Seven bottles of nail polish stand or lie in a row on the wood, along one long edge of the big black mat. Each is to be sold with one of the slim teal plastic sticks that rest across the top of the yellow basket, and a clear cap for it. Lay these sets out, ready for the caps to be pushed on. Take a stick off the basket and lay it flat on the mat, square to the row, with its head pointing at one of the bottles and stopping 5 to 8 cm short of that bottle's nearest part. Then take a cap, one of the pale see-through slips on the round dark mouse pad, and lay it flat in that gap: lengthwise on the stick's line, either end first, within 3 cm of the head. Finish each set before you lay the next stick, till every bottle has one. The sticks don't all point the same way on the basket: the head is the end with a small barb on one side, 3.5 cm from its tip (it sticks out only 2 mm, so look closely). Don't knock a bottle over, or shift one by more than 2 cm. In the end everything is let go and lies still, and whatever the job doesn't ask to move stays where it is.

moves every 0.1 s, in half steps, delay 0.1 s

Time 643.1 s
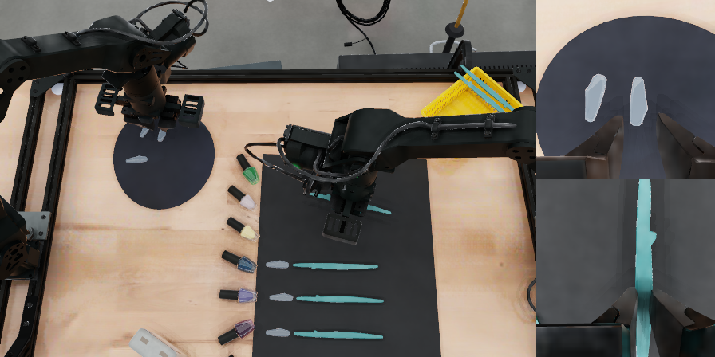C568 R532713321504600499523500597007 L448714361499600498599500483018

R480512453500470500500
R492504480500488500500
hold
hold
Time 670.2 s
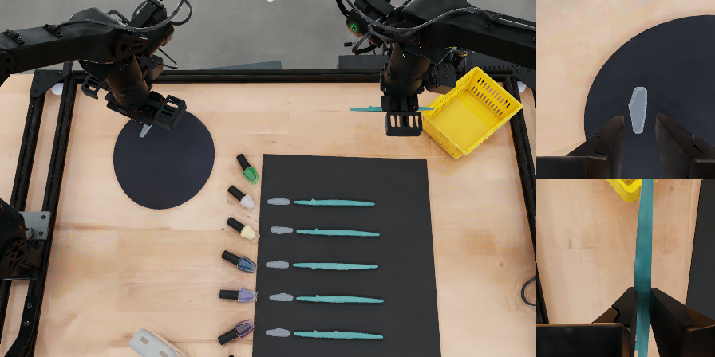C568 R549702360503600499496499400007 L440714365500600498590499457018

R389514397
R421512416
R455508447
R484504480
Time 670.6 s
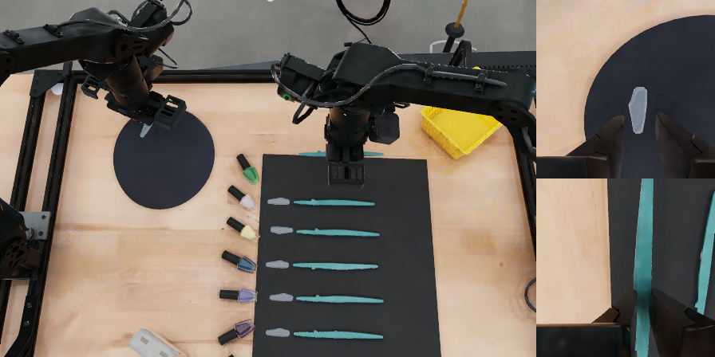C568 R529705342503600499496500400007 L440714365500600498590499457018

R499502496
hold
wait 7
R500512500
R500520500
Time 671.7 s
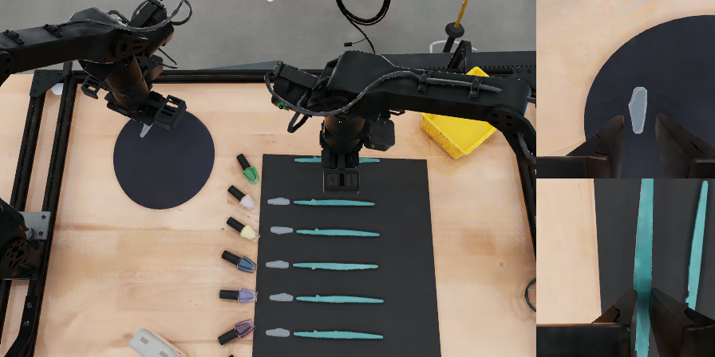C568 R528706340503600499496499400007 L440714365500600498590499457018

R500524500
R499524502
R500526500
R500526500
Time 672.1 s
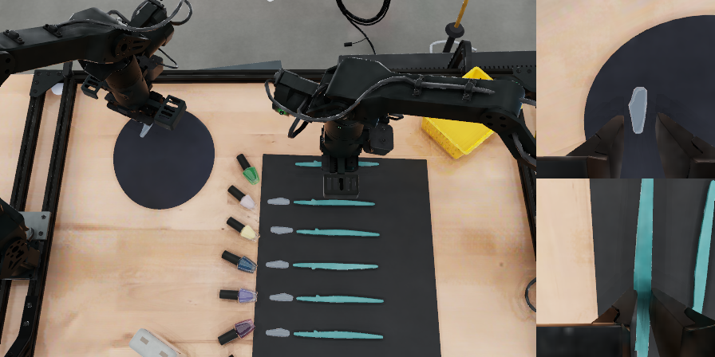C568 R528710340504600499496499400007 L440714365500600498590499457018

R500524500 L500512500500502500500
R500526500 L501522498500504500500
R500516500 L501518498
R498516499 L501514498
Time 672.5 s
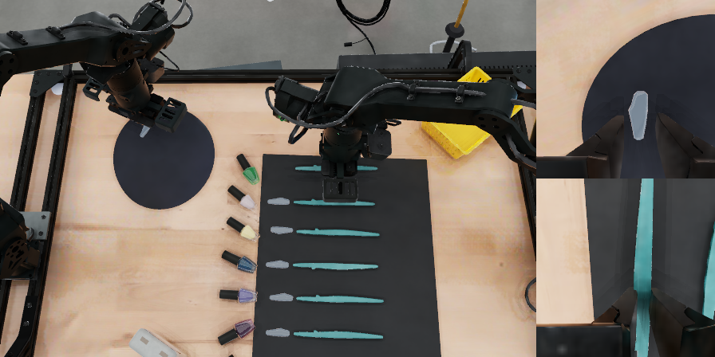C568 R528715340504600499496499400007 L440717365500600498590499457018

R498518499 L501514498
R501516498 L498512499
R500514500 L499506502
R500514500 L500508500
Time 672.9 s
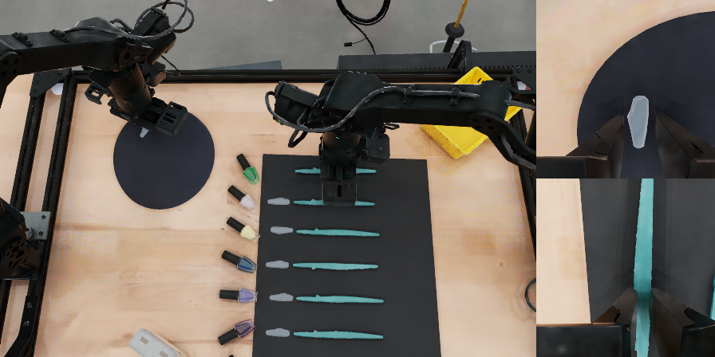C568 R528718340504600499496499400007 L440719365500600498590499456018

R500514500 L500506500500500500488
R500510500 L500502500500500500488
R500508500498500499514 L500500500500500500494
R500504500500500500507
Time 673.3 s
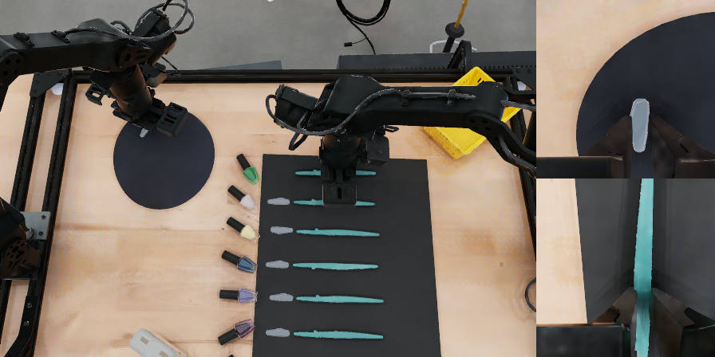C568 R529720340504600499496499400008 L440720365500600498590499456008

R500490500 L500490500
R500480500 L500478500
R497472501 L500470500
R500474500 L500470500
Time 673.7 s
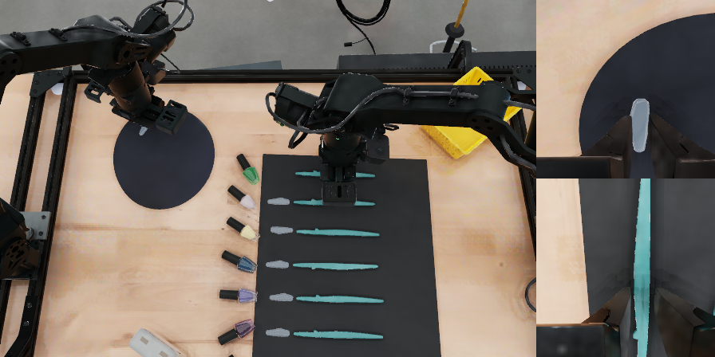C568 R528718340503600499496499400014 L440717365500600498590499456008

R500478500500500500527 L500476500
R497482501499500502527 L500480500
R497490501499500502517 L502488501
R498496499
